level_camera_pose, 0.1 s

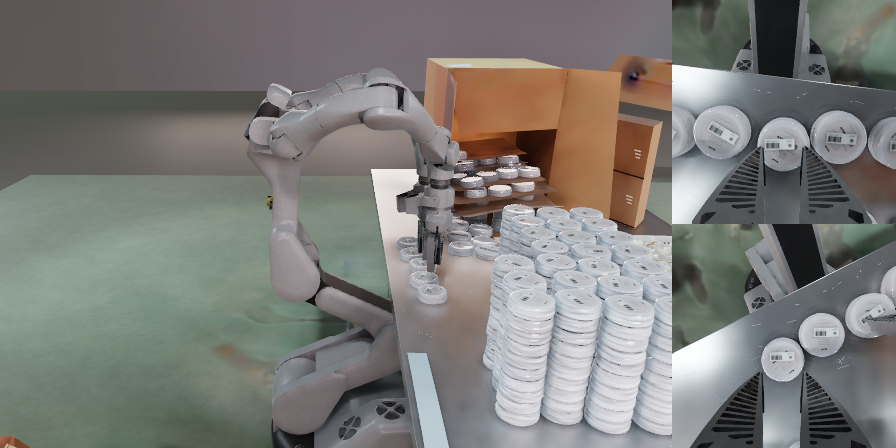R 291 694 1559, 1 100 0, 46 -1 89, 52. L 289 743 1762, 0 100 0, -11 0 99, 52. Base. Camera 809, 0 34 94, 100 0 0
R573674640501600500546499589052 L572686690500600500489500599052 B500500500

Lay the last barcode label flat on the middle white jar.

R573674640501600500546499589054 L572679690500600500489500599054
